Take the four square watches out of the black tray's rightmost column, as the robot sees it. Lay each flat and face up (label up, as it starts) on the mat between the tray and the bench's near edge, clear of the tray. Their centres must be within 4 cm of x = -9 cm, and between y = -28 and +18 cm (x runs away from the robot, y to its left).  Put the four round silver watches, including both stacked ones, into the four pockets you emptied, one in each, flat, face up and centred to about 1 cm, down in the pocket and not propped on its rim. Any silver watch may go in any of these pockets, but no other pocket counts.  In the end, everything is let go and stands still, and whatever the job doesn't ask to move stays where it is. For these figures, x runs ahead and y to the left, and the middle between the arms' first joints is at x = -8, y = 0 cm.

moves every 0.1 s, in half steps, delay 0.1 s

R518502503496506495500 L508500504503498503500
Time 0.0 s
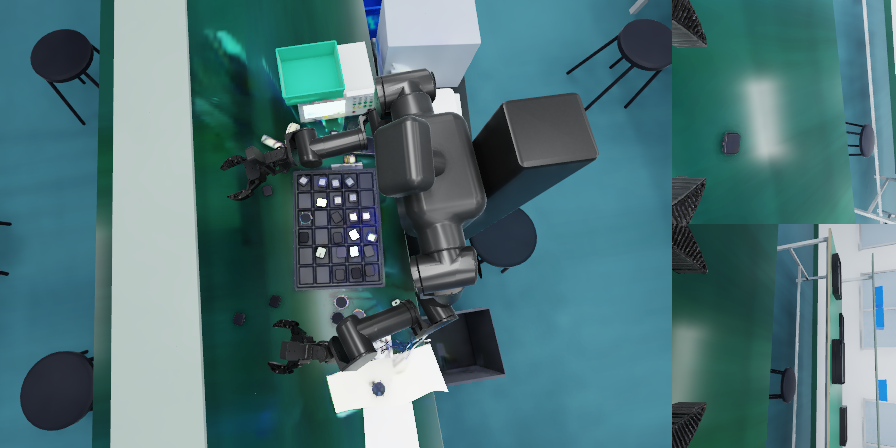C577 R402827361408527471471502596105e544788396 L449828228419558508510500600105e576788260

R535502505495512491500 L518502509503494507500
R568506507491520482495e561498515 L537506517507488512495
R590508512488526476495e575494519 L547510523510484512495e570488533
R609516507489522470492 L557518523515478509492e575482532
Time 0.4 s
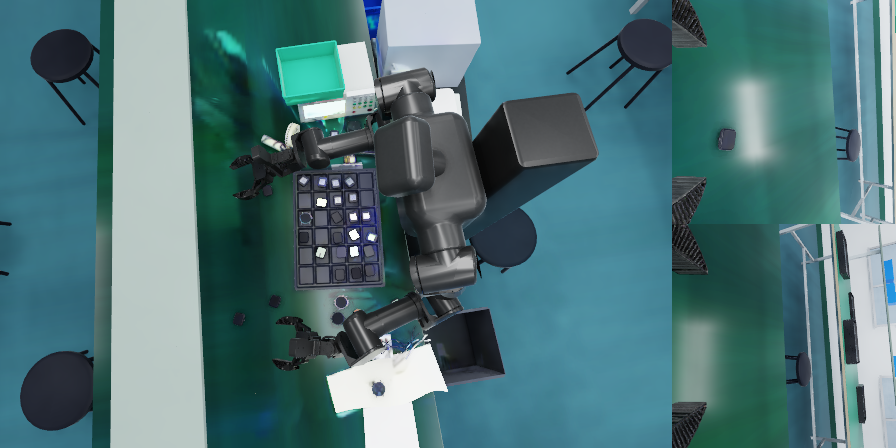C577 R411828363408535481483510598104e551788396 L453828230415552505504497600104e581788266

R613518506488524469494 L561522528515480506494
R611518513492522468492e571486505 L559522532518478503492
R609520514492518468494e559482519 L560522526520476499494e567472513
R609522514495512465492 L558524530521476494493e562472501
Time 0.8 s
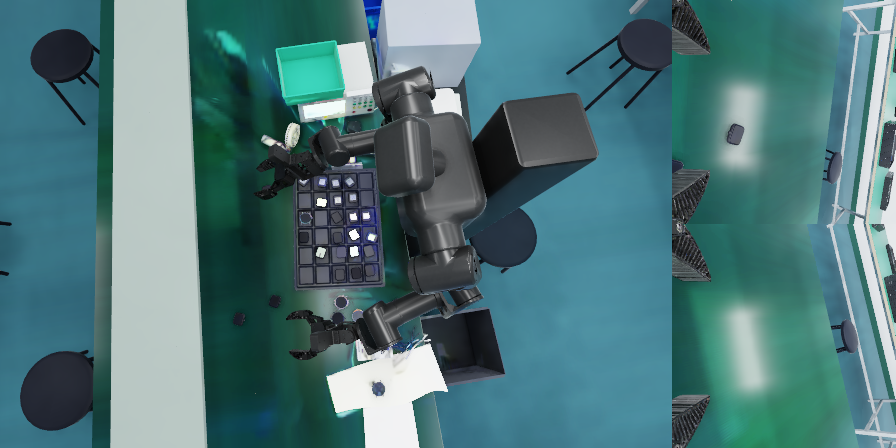C577 R433832365417555492503519598095e566786396 L464832235413548496487484598095e594784273

R612526515497512461495 L559526532521476488495
R608522518500510462493e535488502 L557528536523478484493
R606524517500508462495e526488510 L556528534523476481495e534480501
R604528521503502462493 L558530533523476474492e523486494
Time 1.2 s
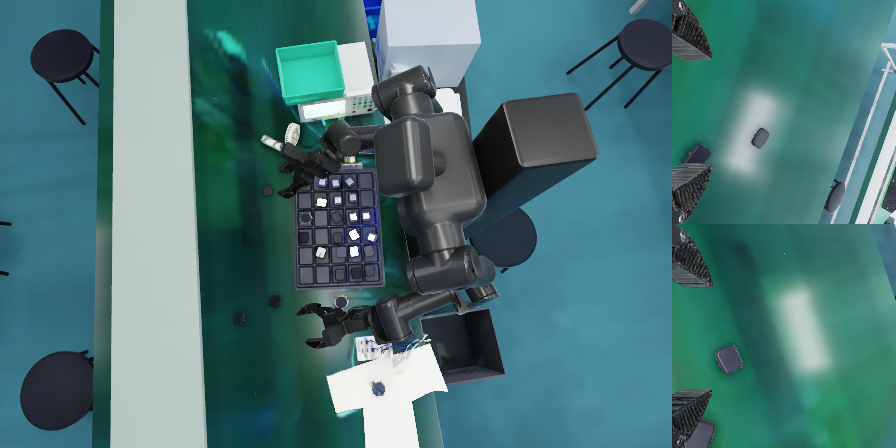C577 R457838367435576496515518597088e575783396 L476837241419557489467471590088e603779275

R606530520503500462494 L558530533522478467494
R607530521504498461492e511494504 L554528531521480462493
R606532520504494461495e504496515 L551524525520480461495
R607538524507488464493 L550526524517484461493
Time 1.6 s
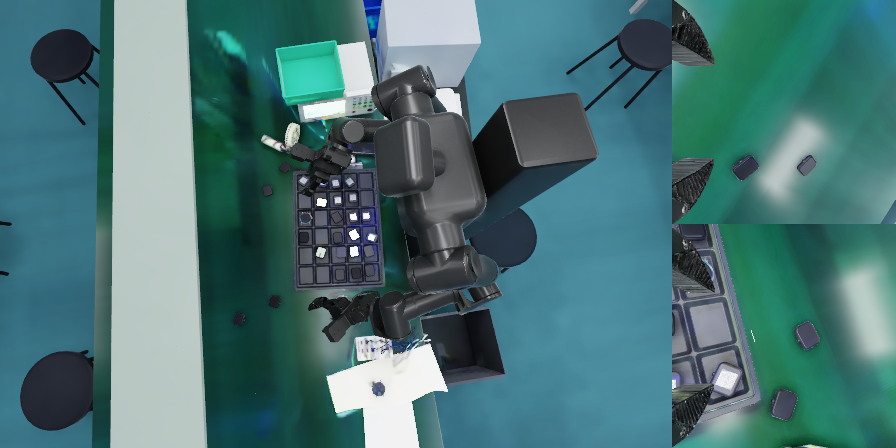C577 R479844370460591497518512598080e578782395 L489844248439578488445469577080e604779275

R607540521506486467495 L550528524516486459495
R609540517506482467492e508490535 L550534524517488451493
R609540517508480465494e502488553 L550536524516490446495e427532477
R600540519508478468494 L538530521512494452493e432526473
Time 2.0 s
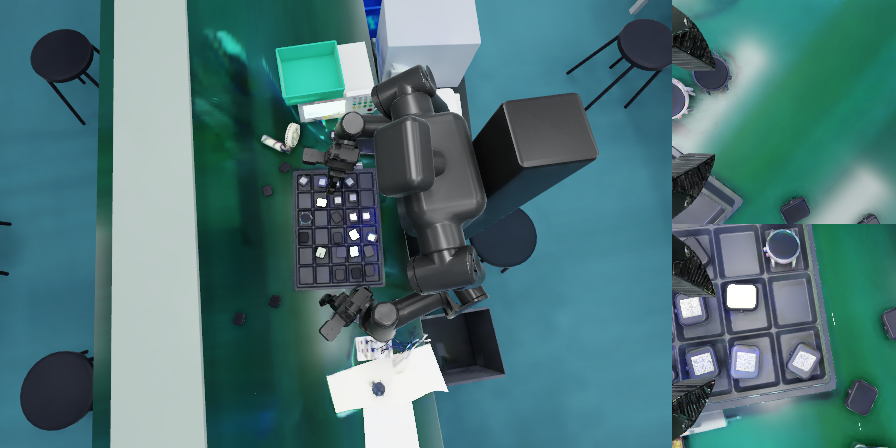C577 R501851373484599498508504600072e580780399 L501851253471595493428483568073e595783272

R586534510504480473500 L535528521510498456495
R556522509503486485500e494484553 L518520516509500470500
R535514505501490492500e492482560 L516516507504502479500e497470363
R519506505502494496500 L512510506500504490500
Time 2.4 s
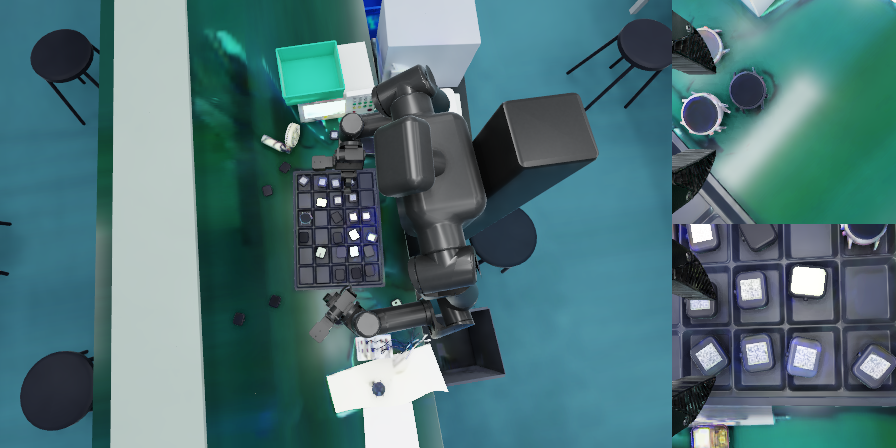C577 R516857376499600500497500600068e579778408 L507855257497600500424498565067e588784257

R509502498 L508504504
R502502499 L503502503
hold
hold
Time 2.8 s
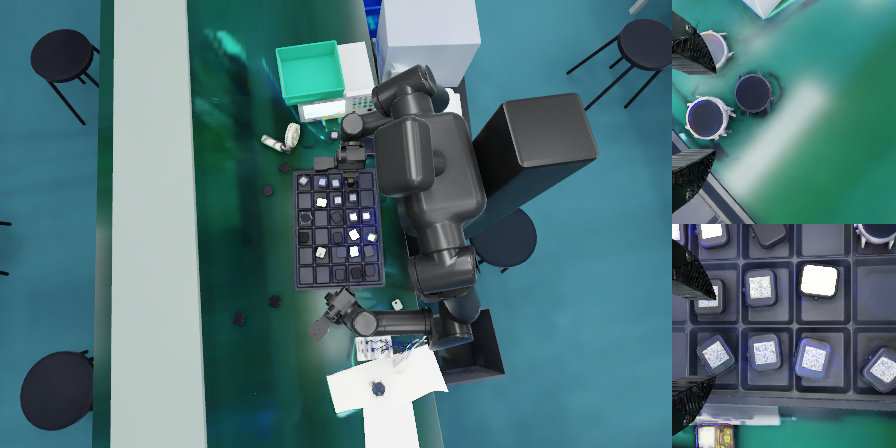C577 R517858376500600500496500600068e579777412 L508856257500600500425500566067e588782248

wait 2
R502512509500500500494 L503512507500504500500
R505524516500500500494 L507526515500510500500
R511534527502500499489e493480549 L513540523502516499500e498492476
R513540528502500499492e490476557 L514546527502518499500e494492474
R513536523502498499494 L511542517499512498495
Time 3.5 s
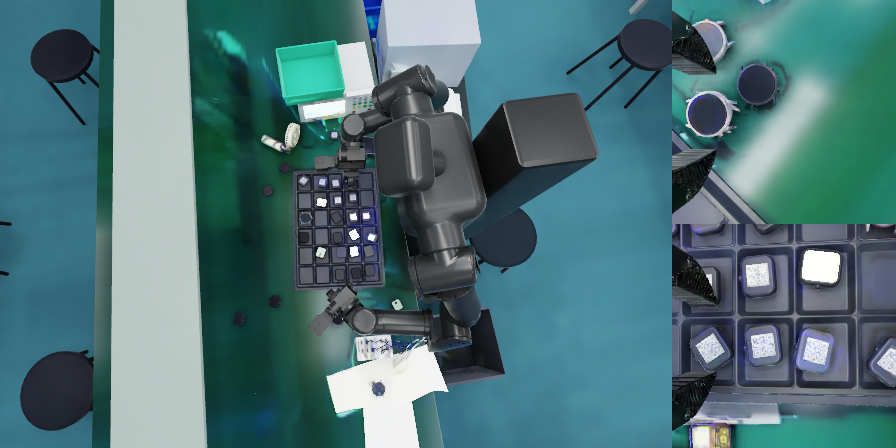C577 R518863379500600500496500600059e578775416 L509862261499600501430499571067e587782247

R511528507 L506536511499506498495
R505518503 L503522503
R503510500 L503512503
R499504506500500500494 L500506503500500500491e497496487
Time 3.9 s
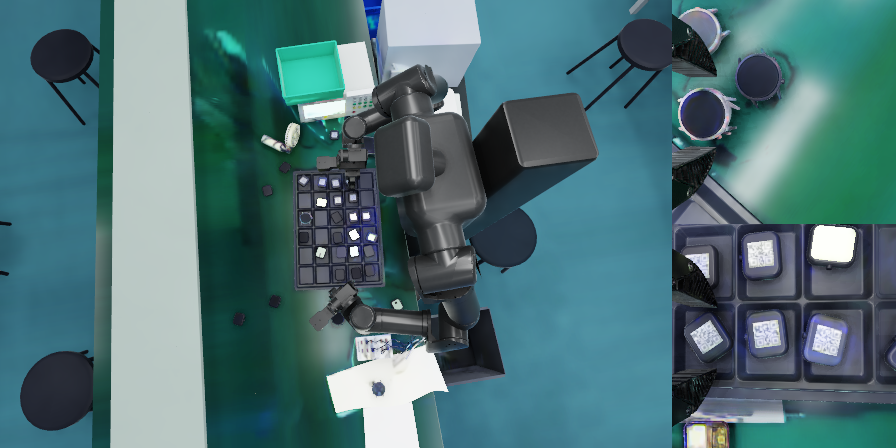C577 R519868381500600500496500600056e577774420 L510868262500600500433500574063e586781245

R499502511500500500494e492492519 L500504503500500500492e497494484
R499506508e493494516 L500500500500502500480
R504510499 L500498503503500500484
R503508495 L498494501503500500489
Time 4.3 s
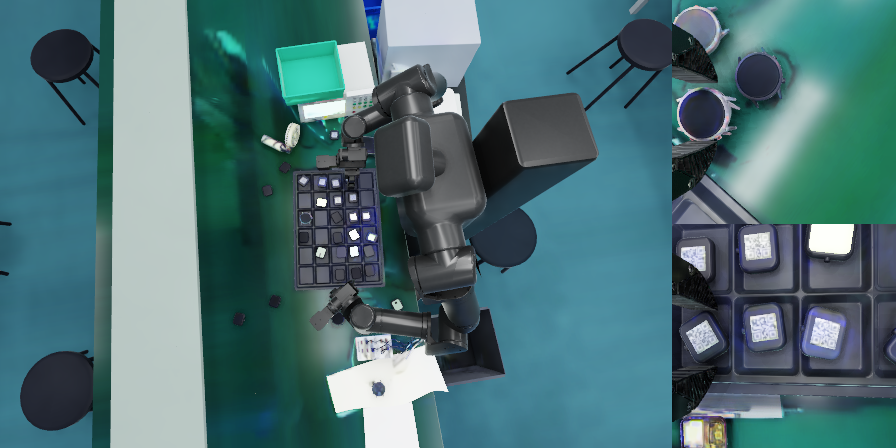C577 R519869382500600500496500600050e576773421 L510868262500600500433500574050e586781244

L498492501500500500494
R499500498500500500487 L499480498500500500494
R500500500500500500487 L498468501500500500494e504490479
R500496500500500500489 L499462498500500500504e504486473
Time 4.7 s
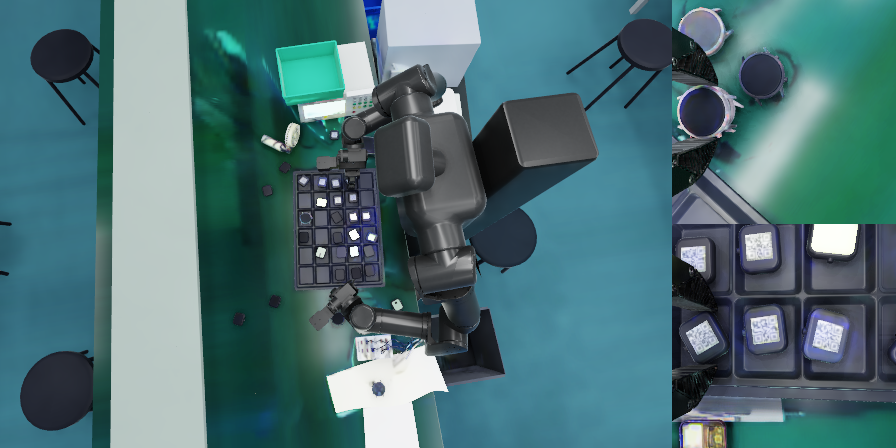C577 R519870382500600500496500600048e576773421 L510866263500600500433500574047e586780243

R500492500500500500490 L500462500
R500480500500500500490 L501478502
R500472500 L500492500
R500466500 Le498490478
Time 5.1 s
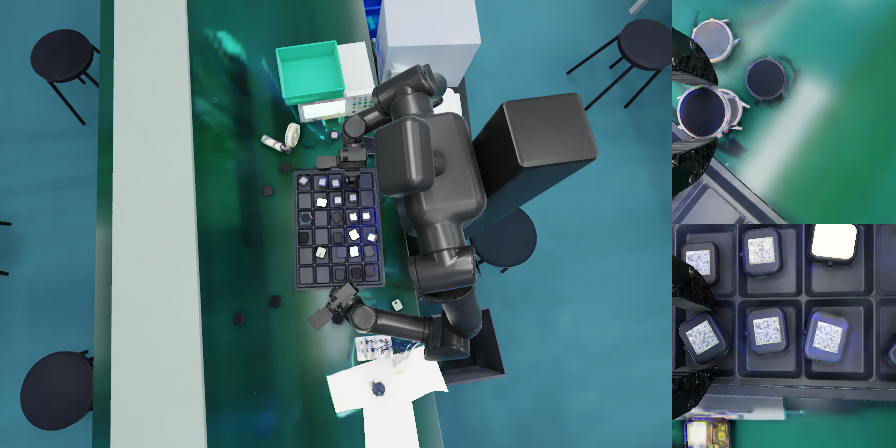C577 R519867382500600501495499600048e576773421 L510860263500600500433500575047e586779239

R500462500 Le496486473
R498476501e500492513
R498492501e497494513
hold
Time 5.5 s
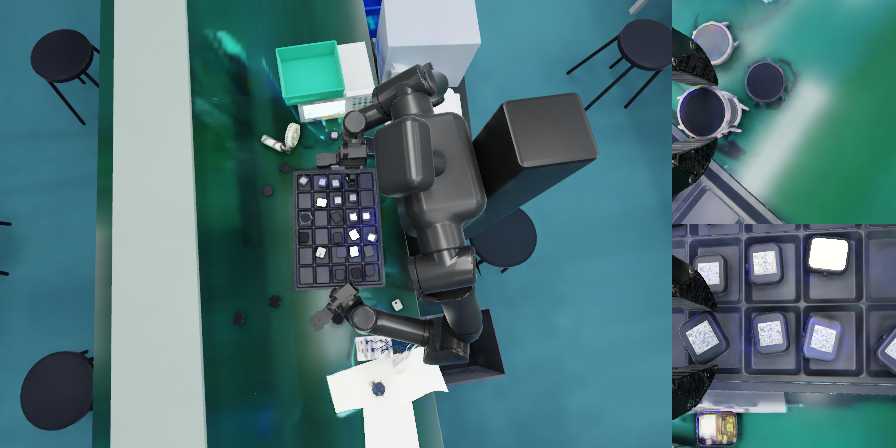C577 R519862381500600500496500600048e577772422 L510860262501600500433500574047e586778237

hold
hold
hold
hold
